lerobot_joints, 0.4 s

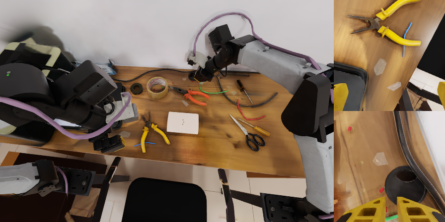R joints 29 145 127 -46 -20 -41, 489 -68 38, 19 50 -85, 96 -29 5, 11. L joints -49 79 67 -65 4 16, 174 182 152, 10 -23 -97, -91 -42 1, 94. Camera 54 -3 552, 42 9 -90, 11 -99 -5
{"right_j1.pos": 28.7, "right_j2.pos": 145.3, "right_j3.pos": 126.9, "right_j4.pos": -45.7, "right_j5.pos": -19.9, "right_j6.pos": -40.6, "right_grip.pos": 12, "left_j1.pos": -48.6, "left_j2.pos": 79.2, "left_j3.pos": 67.3, "left_j4.pos": -64.6, "left_j5.pos": 4.4, "left_j6.pos": 15.5, "left_grip.pos": 100}

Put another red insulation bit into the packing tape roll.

{"right_j1.pos": 28.1, "right_j2.pos": 146.8, "right_j3.pos": 127.3, "right_j4.pos": -47.7, "right_j5.pos": -21.5, "right_j6.pos": -41.8, "right_grip.pos": 12, "left_j1.pos": -48.6, "left_j2.pos": 79.2, "left_j3.pos": 67.3, "left_j4.pos": -64.6, "left_j5.pos": 4.4, "left_j6.pos": 15.5, "left_grip.pos": 100}
